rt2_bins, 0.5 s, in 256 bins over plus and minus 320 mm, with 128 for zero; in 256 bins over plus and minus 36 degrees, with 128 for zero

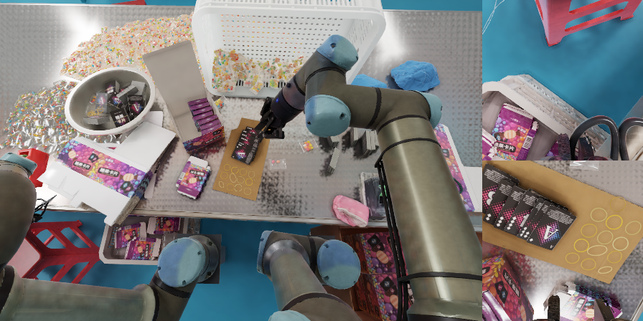R 369 -9 253, -7 43 -90, -99 -16 0, 27. L 128 813 27, -1 -1 -100, 82 58 -1, 9. Camera 34 38 852, 37 2 -93, 1 -100 -2

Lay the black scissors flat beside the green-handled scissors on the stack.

0 128 128 128 128 128 128 173 128 128 151 128 128 128 255
